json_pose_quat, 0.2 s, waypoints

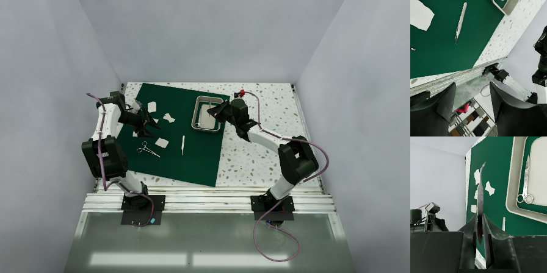R 405 -7 196, 75 58 -33, 1 -50 -87, 8. L 291 250 188, 17 -65 -74, 39 -65 65, 53. Camera -167 14 962, 49 0 -87, 1 -100 0
{"right": {"position": [0.405, -0.007, 0.196], "rotation": [0.457, -0.789, 0.201, -0.358], "gripper": 0.008}, "left": {"position": [0.291, 0.250, 0.188], "rotation": [0.357, 0.908, 0.217, 0.007], "gripper": 0.053}}

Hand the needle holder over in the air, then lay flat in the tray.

{"right": {"position": [0.432, -0.007, 0.166], "rotation": [0.365, -0.837, 0.187, -0.363], "gripper": 0.000}, "left": {"position": [0.282, 0.280, 0.165], "rotation": [0.294, 0.918, 0.268, 0.001], "gripper": 0.054}}
